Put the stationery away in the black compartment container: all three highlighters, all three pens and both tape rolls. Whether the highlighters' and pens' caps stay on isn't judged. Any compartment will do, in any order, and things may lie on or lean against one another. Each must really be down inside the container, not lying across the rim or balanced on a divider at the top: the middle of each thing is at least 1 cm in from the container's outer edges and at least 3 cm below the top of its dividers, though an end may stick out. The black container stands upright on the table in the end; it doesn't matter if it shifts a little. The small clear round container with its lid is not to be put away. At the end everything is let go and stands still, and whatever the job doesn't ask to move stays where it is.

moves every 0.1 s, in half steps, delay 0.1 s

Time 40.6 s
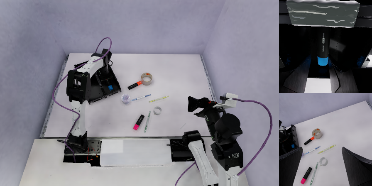C559 R570648337492507599592538505083 L445723405489597520589501546035

L569366507508530495500
L613408493507554493500
L648468482510584493500
L666496487515600490500
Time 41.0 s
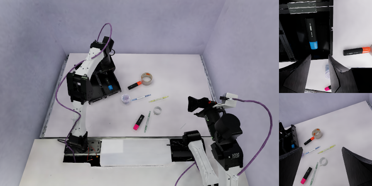C559 R570648337492507599592538505083 L455702409495595530594495533035

L670506503527610487500
L666502520538612485500
L672494528548612483500
L678484534556612480500
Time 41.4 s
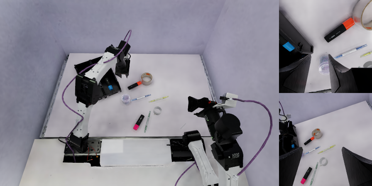C559 R570648337492507599592538505083 L479704405516593533598490482035

L688482534559612478500
L694482533564612477500
L678506534554592481500
L662534535544574483500
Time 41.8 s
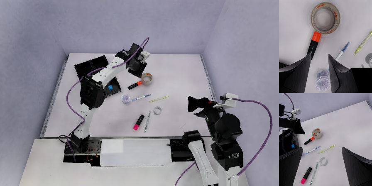C559 R570648337492507599592538505083 L504702407543582538574492433035

L618550535530548487500
L581550533521530488500
L550522529517516489500
L536500526514510488500
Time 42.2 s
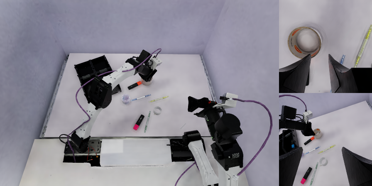C559 R570648337492507599592538505083 L520711408554577534556498417035

L529498522509508489500
L523502516506506491500
L522504515506506491500
L523504513506506491500
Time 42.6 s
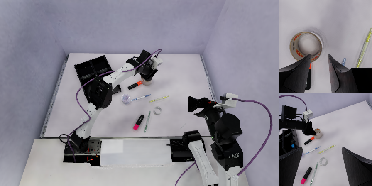C559 R570648337492507599592538505083 L521711410556575536555499416035

L518506512504504492500
L513508508
L505506504
hold
